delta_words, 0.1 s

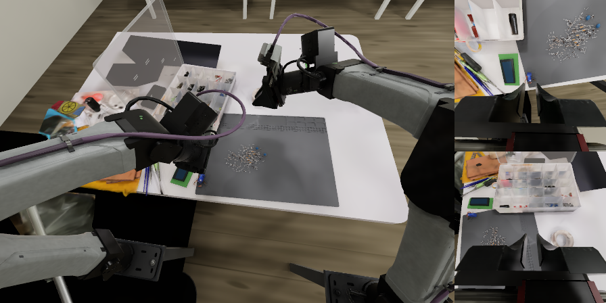R 62 441 406, -86 43 27, 30 0 95, 22. L -109 474 207, 13 91 39, 95 0 -32, 25. Camera 564, -6 89 46, 100 7 0

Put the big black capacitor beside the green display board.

R right 0 tipaway 0 close 1 L left 6 up 12 near 9 tipnear 1 tipleft 1 open 1
